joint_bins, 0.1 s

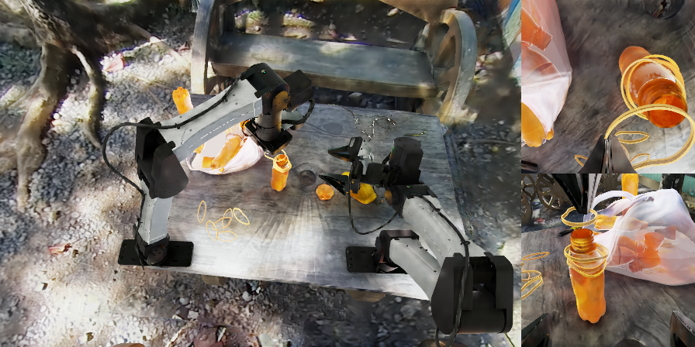R joints 3 51 16 5 -63 -26, 210 -148 163, 34 91 -22, 94 -35 -2, 76. L joints -52 114 116 -89 -2 -5, 238 10 187, 5 -1 -100, -73 -68 -3, 3. Camera -189 11 878, 46 2 -89, 3 -100 -1

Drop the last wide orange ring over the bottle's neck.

128 128 128 128 128 128 195 128 127 126 129 127 128 0
